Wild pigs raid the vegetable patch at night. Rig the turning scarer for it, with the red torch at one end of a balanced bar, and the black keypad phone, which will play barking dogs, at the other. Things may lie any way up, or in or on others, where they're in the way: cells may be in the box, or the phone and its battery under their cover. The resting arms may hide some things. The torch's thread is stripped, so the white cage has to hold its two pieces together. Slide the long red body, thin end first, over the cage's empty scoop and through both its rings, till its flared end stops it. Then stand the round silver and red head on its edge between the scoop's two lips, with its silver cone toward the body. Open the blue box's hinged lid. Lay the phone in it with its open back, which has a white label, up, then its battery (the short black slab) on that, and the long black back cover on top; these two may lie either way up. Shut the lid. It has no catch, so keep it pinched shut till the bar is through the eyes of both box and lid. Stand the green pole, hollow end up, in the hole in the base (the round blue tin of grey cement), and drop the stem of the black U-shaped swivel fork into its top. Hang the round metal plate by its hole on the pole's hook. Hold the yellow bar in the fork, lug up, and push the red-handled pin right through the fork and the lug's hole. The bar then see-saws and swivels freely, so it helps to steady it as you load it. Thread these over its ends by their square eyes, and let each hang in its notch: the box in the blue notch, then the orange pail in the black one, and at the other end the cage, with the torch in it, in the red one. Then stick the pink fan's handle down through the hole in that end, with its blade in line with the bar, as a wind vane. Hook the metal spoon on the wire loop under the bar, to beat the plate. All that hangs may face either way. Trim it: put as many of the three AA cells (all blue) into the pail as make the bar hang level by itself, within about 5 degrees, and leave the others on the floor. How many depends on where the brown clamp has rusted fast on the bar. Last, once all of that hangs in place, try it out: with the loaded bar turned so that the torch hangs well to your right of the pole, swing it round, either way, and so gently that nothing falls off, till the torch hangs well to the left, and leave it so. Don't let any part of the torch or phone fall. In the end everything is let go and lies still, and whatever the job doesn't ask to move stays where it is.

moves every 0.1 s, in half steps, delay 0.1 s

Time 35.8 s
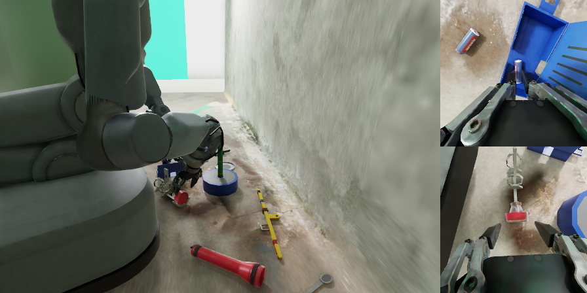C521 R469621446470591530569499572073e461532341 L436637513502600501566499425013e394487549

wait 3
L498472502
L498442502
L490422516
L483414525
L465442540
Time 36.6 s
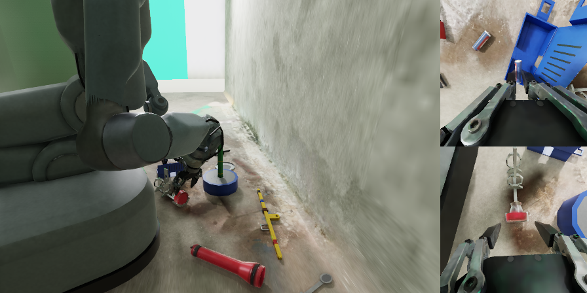C521 R469621446470591530569499572073e461532341 L433626516502600501566499425013e388480551

L460472543e436464495
L451486549e440470492
L471492533
L478520528
L475542530
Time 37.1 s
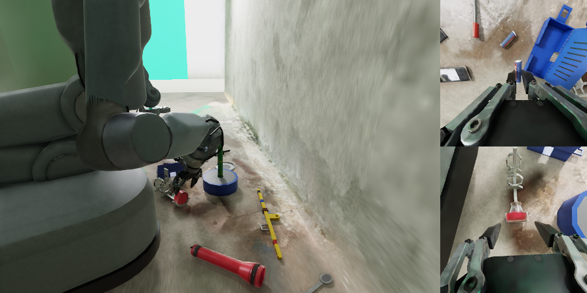C521 R469621446470591530569499572073e461532341 L424620525503600501566499425013e375471551

L464550537
L473538529
L486534518
L492532511
L494530507
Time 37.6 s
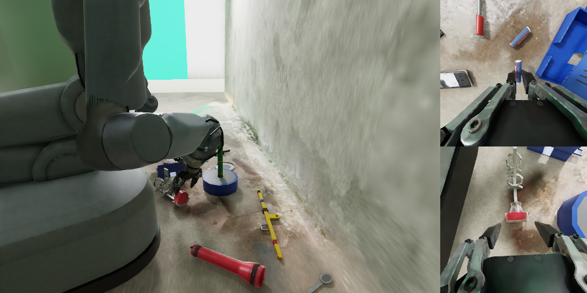C521 R469621446470591530569499572073e461532341 L418630530503600501566499425013e377474550

L494524509
L496520507
L497518505
L497516504e499516496
L497516504e497514495
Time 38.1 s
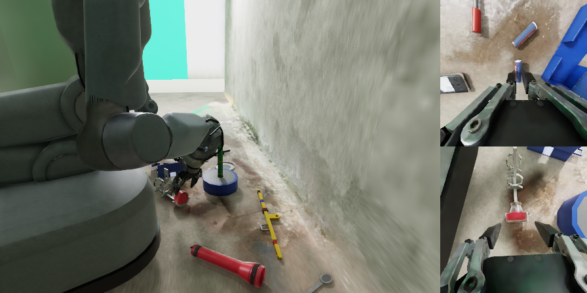C521 R469621446470591530569499572073e461532341 L417635531502600501566499425013e379478550

L501516506
L503510505
L505504505
L505502503
L505500503
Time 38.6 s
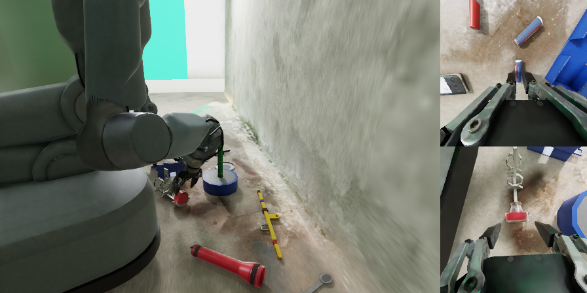C521 R469621446470591530569499572073e461532341 L416637532502600501566499425013e379480550

L506500501
L506500501
L506500501
L506500501
L506500501
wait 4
L500500500500500500514
L500500500500500500514
L500500500500500500511
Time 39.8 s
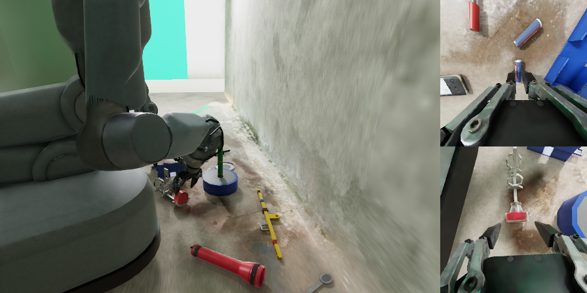C521 R469621446470591530569499572073e461532341 L417637532502600501566499425018e379480550

hold
hold
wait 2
L500472500
L500442500
L494442509500512500540
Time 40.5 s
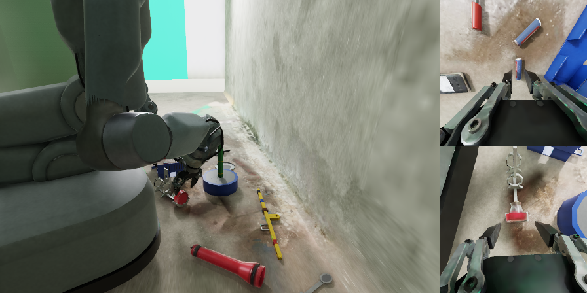C521 R469621446470591530569499572073e461532341 L416636532502600501566499425025e378479550

L487458514500526500540
L474480519500532500531
L467494522500534500513
L464500525500536502500
L461500531500536502500
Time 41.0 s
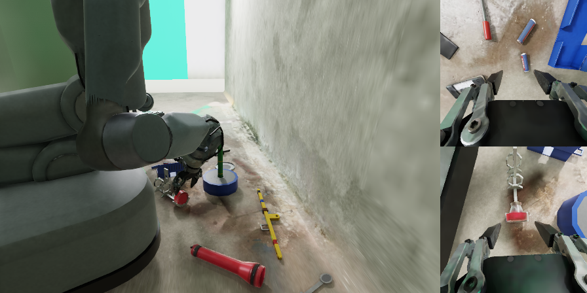C521 R469621446470591530569499572073e461532341 L412627536503600501547499412066e371470550

L461500531502536502500
L459500530502536502500
L463500529500536502500e479490494
L460500533502536502500e479492494
L461500531502534500500
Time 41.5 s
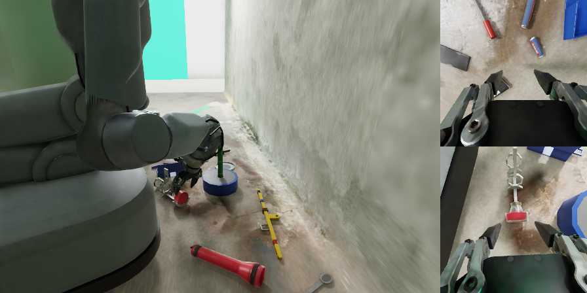C521 R469621446470591530569499572073e461532341 L403627543501600500510500400067e368467549

L462500527500534500500
L457500528500536502500
L463500531502536502500
L463500531502536502500
L463500529502536502500
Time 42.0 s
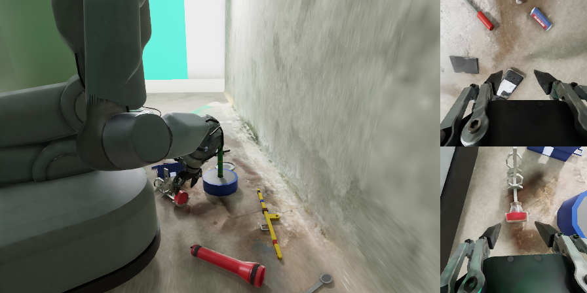C521 R469621446470591530569499572073e461532341 L394628550501600500475500403067e365465548

L461500531502536502500
L461500529500536500500
L464498527500532500500
L466498526502526502500
L476500519502522502500
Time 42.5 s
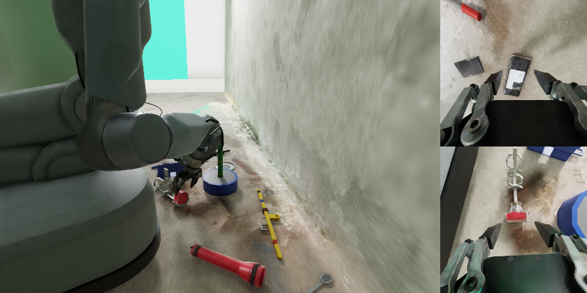C521 R469621446470591530569499572073e461532341 L387628556501600500447500415067e364464548

L485500511500512500500
L486500509500508500500
L485498511502512502500
L481498510502512502500
L486498509500512500500
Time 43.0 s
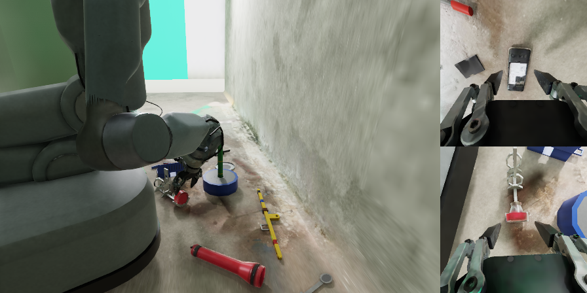C521 R469621446470591530569499572073e461532341 L383628559500600500435500424067e364464548

L483500511500512500500
L485500511500510502500
L491498506
L497498504e491500496
hold
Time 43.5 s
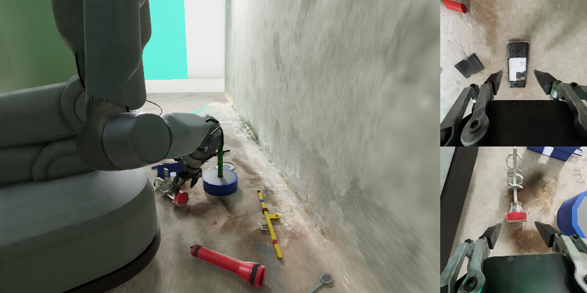C521 R469621446470591530569499572073e461532341 L380628561499600500429500430067e364463548

L496500501
L494500501
L496500501
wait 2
L498506502
L497514504
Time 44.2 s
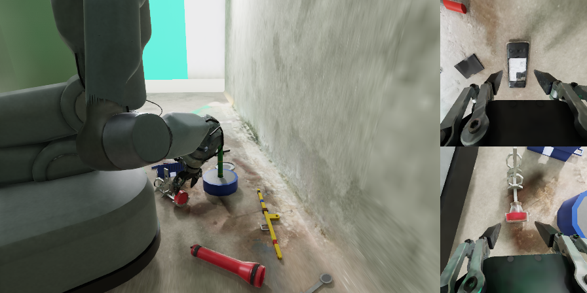C521 R469621446470591530569499572073e461532341 L380628561499600500429500430067e363464548

L498520502502502500500
L496520501
L492520500
L493520503
L493516503
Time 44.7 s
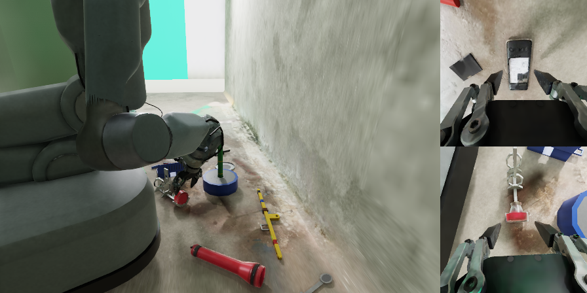C521 R469621446470591530569499572073e461532341 L380632562499600501428500430067e366467548

L496514501
L496514499
L498516498
L496516497
L496516499
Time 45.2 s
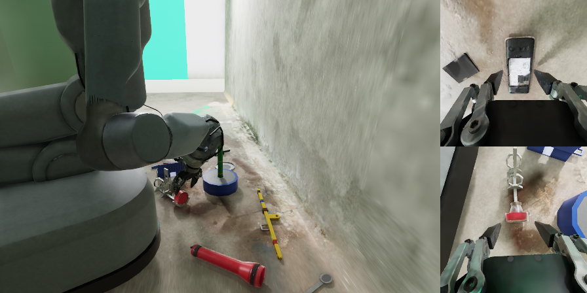C521 R469621446470591530569499572073e461532341 L380636562499600501428500430067e369471549

L496510499
L496504499500500500460
L498500500500500500460
L498500498500500500460
L498500498500500500460
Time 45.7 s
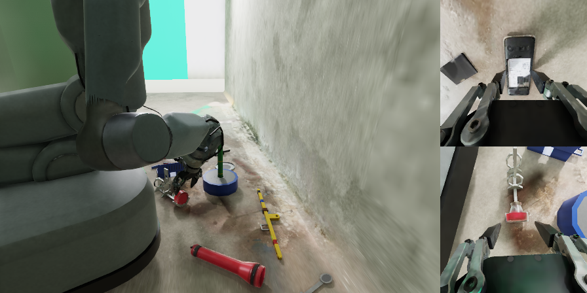C521 R469621446470591530569499572073e461532341 L380638562499600501428500430052e370472549

L498500498500500502460
L498500498500500502460
hold
hold
hold
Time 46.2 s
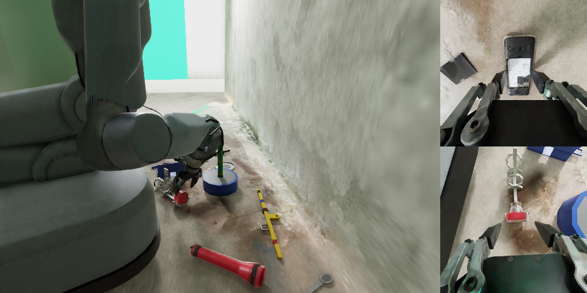C521 R469621446470591530569499572073e461532341 L379638562499600501428500430052e369472549

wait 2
L503474495500498500490
L508446491500496500490
L533450478500484498490
L561468464501474496490
L566482459499478494490
L559486463499478496490
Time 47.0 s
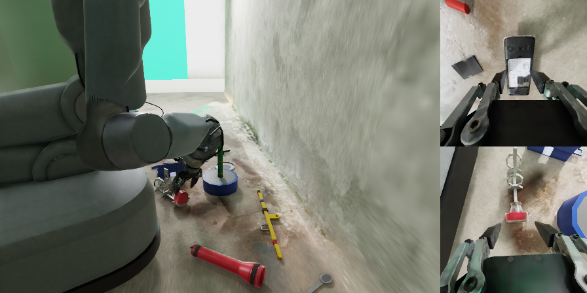C521 R469621446470591530569499572073e461532341 L383629558497600502436499423052e365465548

L557490463500472498490
L558492467501478496490
L561492464499478496490
L561492462500472498490
L560494466500478498490
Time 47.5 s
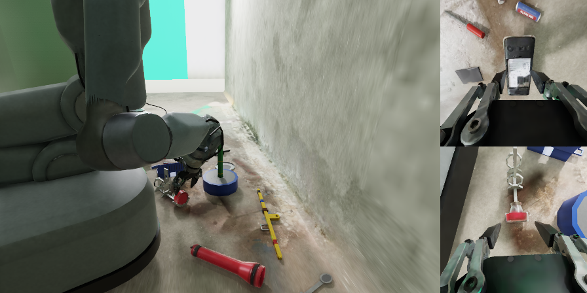C521 R469621446470591530569499572073e461532341 L396627548498600501458500409052e366466548

L559494463498478498490
L559492463500472498490e504518499
L554492464500478498490e502518498
L553494460498478498490
L555494460500472498490
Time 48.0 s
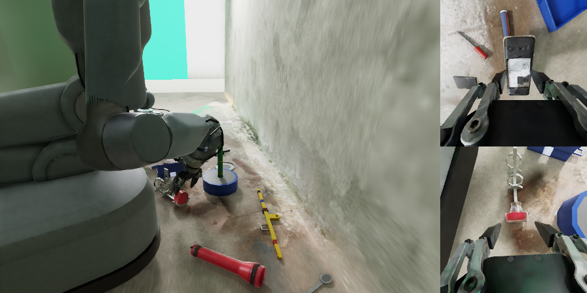C521 R469621446470591530569499572073e461532341 L409625539498600500479500402052e368470549

L552494464500478498490
L553492462500478498490
L555492462500472498490
L552494464500478498490
L552494466500478498490
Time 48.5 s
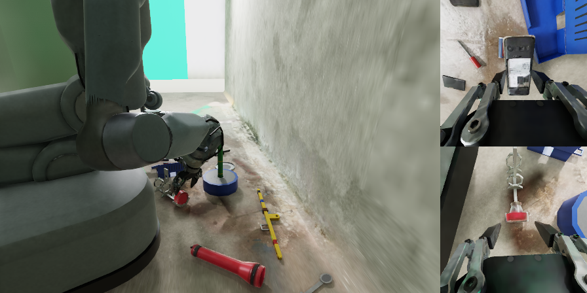C521 R469621446470591530569499572073e461532341 L421624530498600500501500400052e372475549

L555494460500472498490
L552494464500478498490e534518505
L545494471500480498490e534514505
L539494480502482498490
L535494479500484500490
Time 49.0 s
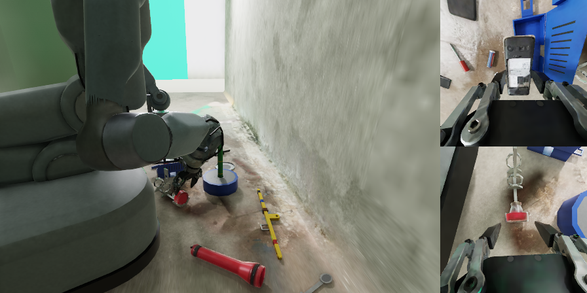C521 R469621446470591530569499572073e461532341 L433623520498600500524501403052e379481549

L532494482500488498490
L527496489500490498490
L514498491500492500490
L511504496
L509510498500496500490e522500505
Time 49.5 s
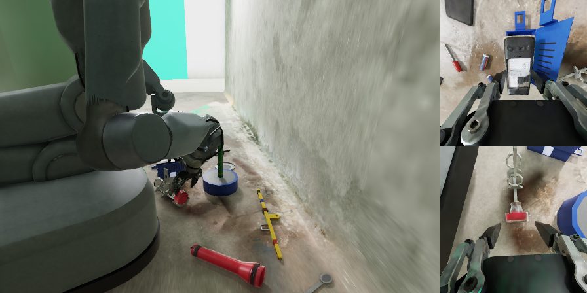C521 R469621446470591530569499572073e461532341 L439622516499600500532500405052e383484549

L509512498500494500490e524502503
L507512504
L506512501502496500490
L504510503
L500506502
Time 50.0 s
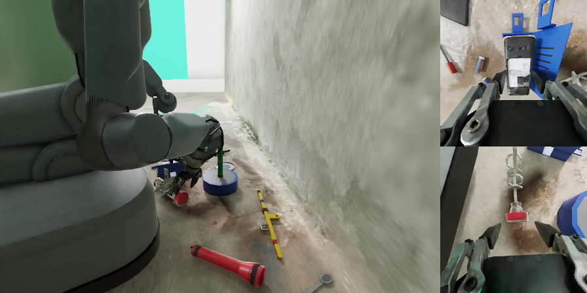C521 R469621446470591530569499572073e461532341 L441624515499600499535500406052e387485549

L499502504
L499502504
L499502504
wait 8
L500512502497498505490
L500524502495498513490
L503528505498500508490
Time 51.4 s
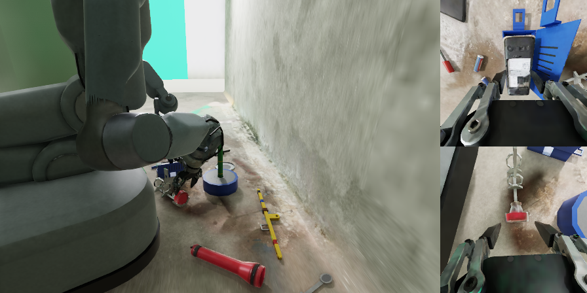C521 R469621446470591530569499572073e461532341 L440627515495600498537500407052e389487549

L506526509
L503516507
L502508502e522494505
L502512502500500498490e520494504
L501516504501500496490
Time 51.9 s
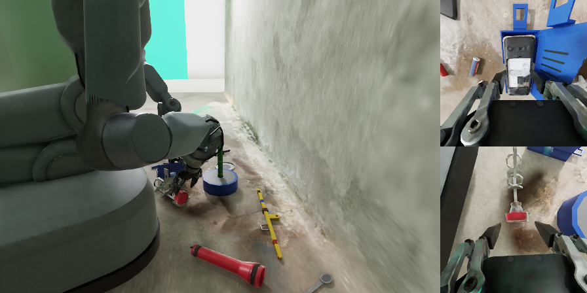C521 R469621446470591530569499572073e461532341 L442631515494600498537500407052e393489548

L497516504503502496490
L496510501
L495510497500500498490
L496514499501500496490
L494516499501502496490
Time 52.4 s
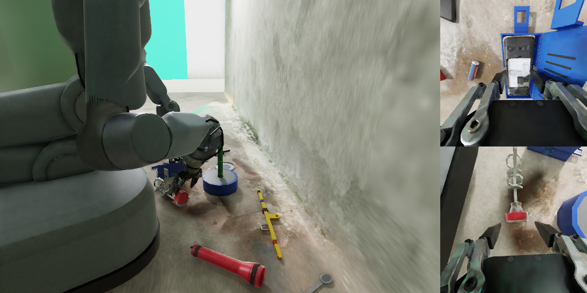C521 R469621446470591530569499572073e461532341 L443634516497600499537500407052e394490548

L494516499501502496490
L496510499
L496504499
hold
hold
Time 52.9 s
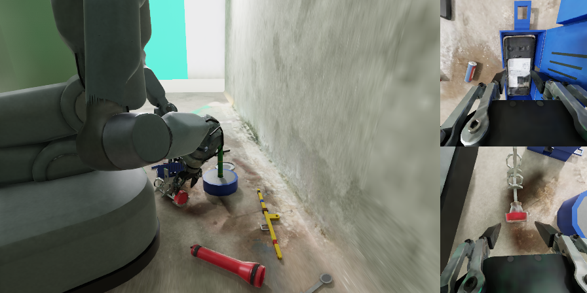C521 R469621446470591530569499572073e461532341 L442637516499600500537500407052e394491548

L498502500500500500514
L498500500500500500506
hold
hold
hold
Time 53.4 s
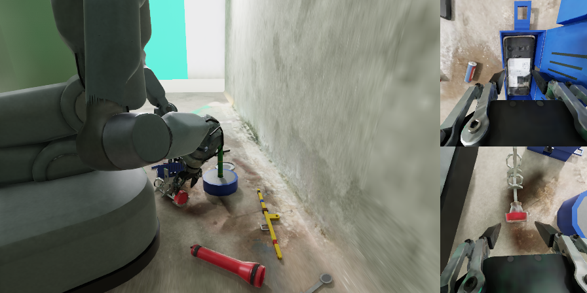C521 R469621446470591530569499572073e461532341 L442637516499600500537500407058e394491548

hold
L498472500
L498444502
L490444527500492498500
L482460545501482496500
L481476543502484498500
L483490543502484498500
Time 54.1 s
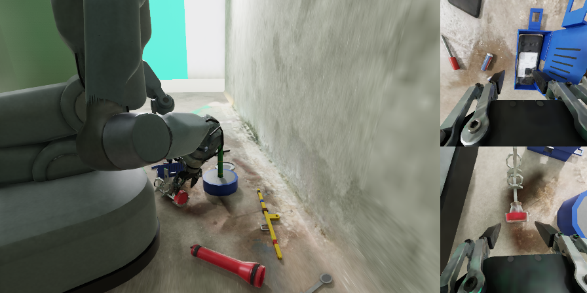C521 R469621446470591530569499572073e461532341 L437627522499600501543501410058e386483550

L479496553501480496500
L467500571503476496500
L474502548502484500500
L476502544502484500500
L474502554502480498500
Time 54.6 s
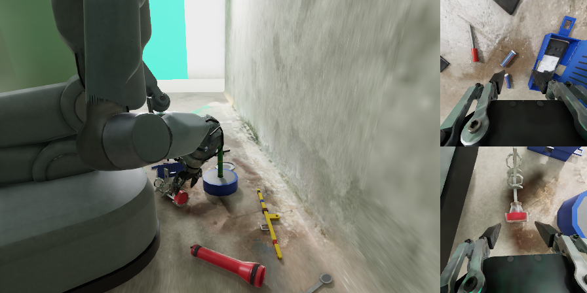C521 R469621446470591530569499572073e461532341 L431627533501600501557501418058e379478550

L460502573504476499500e463488492
L476502548502484498500e473494494
L476502546502484498500
L473502552500480498500
L460502573502476498500
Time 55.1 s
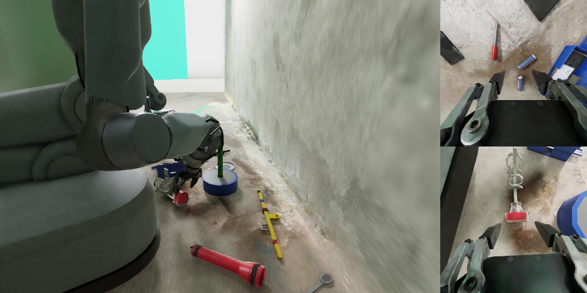C521 R469621446470591530569499572073e461532341 L425627545502600503569500428058e373476549

L475502552502484498500
L475500550504484501500
L472502555502478498500
L463502572502476498500
L471500551502484500500
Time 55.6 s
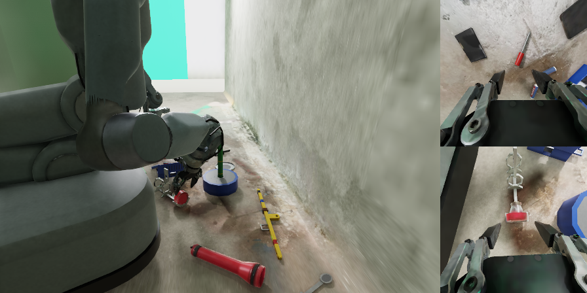C521 R469621446470591530569499572073e461532341 L417628559503600504581500441058e370473549

L473500550504484499500
L470502555502480498500
L459502567502478500500
L475500552502484498500e487504493
L479500543502486498500e487506493
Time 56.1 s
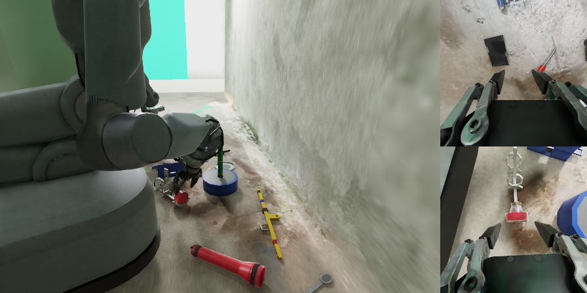C521 R469621446470591530569499572073e461532341 L410628571503600506589500455058e369473548

L480500537502486498500
L480498537502488500500
L486498530502490500500
L489500524502492498500
L492500519500494498500
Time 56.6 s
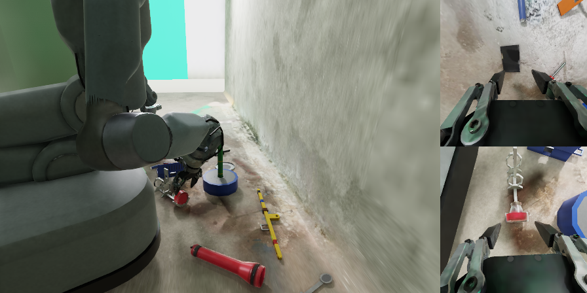C521 R469621446470591530569499572073e461532341 L405628579503600508593500464058e367473547

L492500519500494500500
L494500519
L495500515500494498500
L495500513500494498500
L496500511
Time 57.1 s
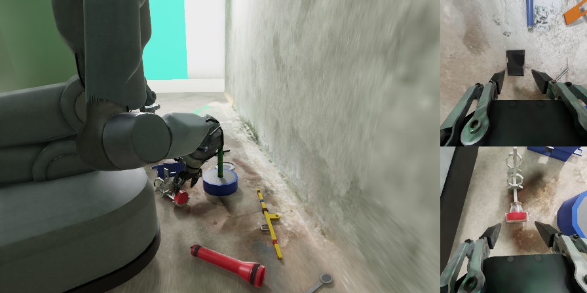C521 R469621446470591530569499572073e461532341 L403628582503600508595500468058e367474547

L500500508
hold
hold
hold
hold
hold
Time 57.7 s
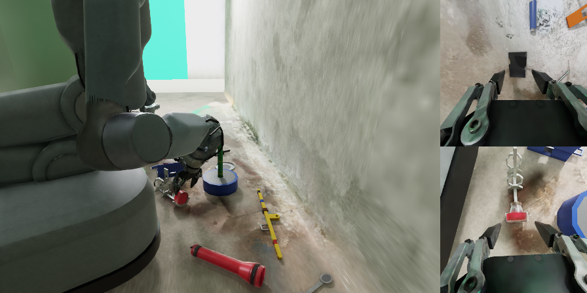C521 R469621446470591530569499572074e461532341 L403628584503600508595500469058e367474547

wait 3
L500506500
L500512500
L498514500
L498514502
L495514503
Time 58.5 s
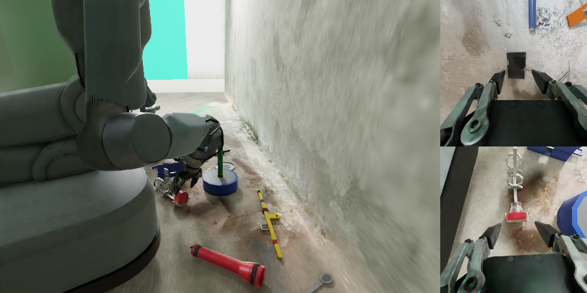C521 R469621446470591530569499572074e461532341 L403631584503600508595499469058e368476547

L495516503
L493516503
L495516503
L495516503
L496516501502498502500
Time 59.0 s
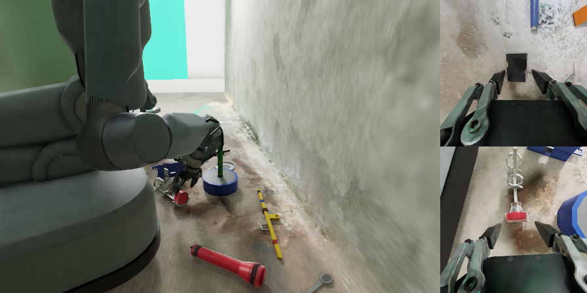C521 R469621446470591530569499572074e461532341 L404634584504600508595499469058e370479547

L494514501
L494514501
L493512503
L494508501
L496506501
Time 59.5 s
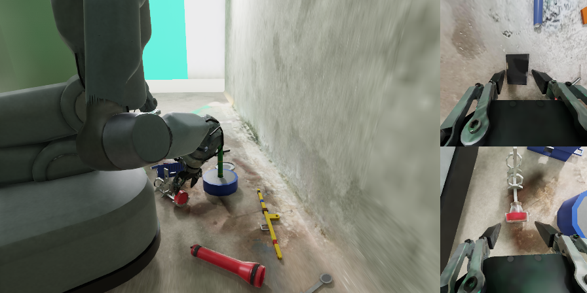C521 R469621446470591530569499572074e461532341 L404637584503600508595500470058e372482547

L496508501
L496508499
L494508499
L496508501
L496508501
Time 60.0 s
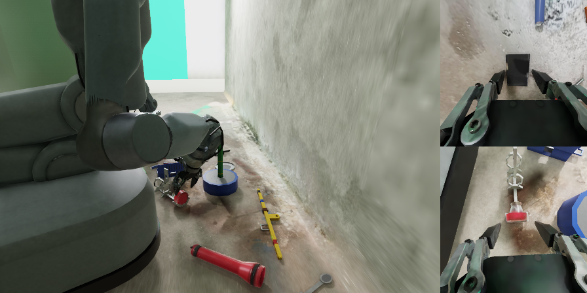C521 R469621446470591530569499572074e461532341 L403639584503600508595500470058e373483547

L500500500
L500500500500500500500
L500500498
L500498500
L498496500
L500496498
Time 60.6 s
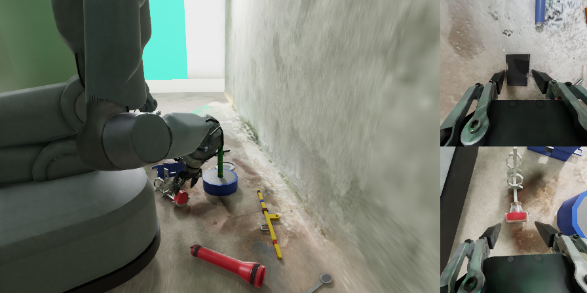C521 R469621446470591530569499572074e461532341 L404639584503600508596499470058e373483547

hold
hold
L499496504500500500460
L497494504500500500460
L500496502500500500460
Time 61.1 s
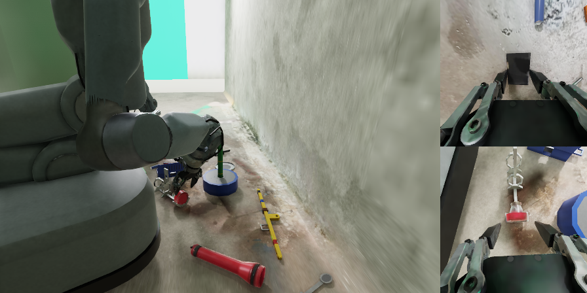C521 R469621446470591530569499572074e461532341 L403638584503600507596499470046e373482547

L500498500500500500460
L502498500500500500460
L502498500500500500460
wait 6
L501474496
L504448493500504500490
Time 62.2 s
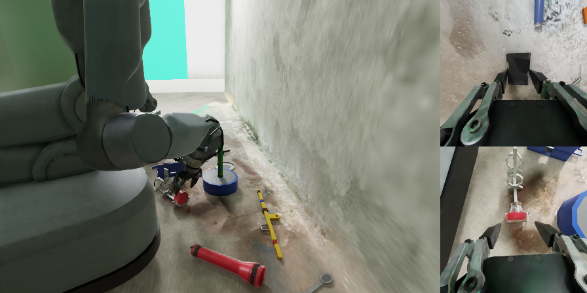C521 R469621446470591530569499572074e461532341 L404638584503600508596499471046e373482547

L521452470500512498490
L540470445500520498490
L545482434498520498490
L540488437498520500490
L533492438500524500490
